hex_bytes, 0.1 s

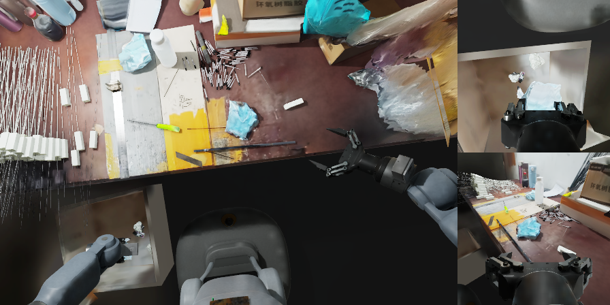R 262 794 101, -72 56 42, 50 0 86, 103. L -440 1228 -302, -16 96 -23, 7 -22 -97, 51. Camera 1646, 1 100 10, 100 -1 0

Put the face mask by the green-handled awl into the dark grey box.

80080080080080080000080C7C192D83C7E67ED91C
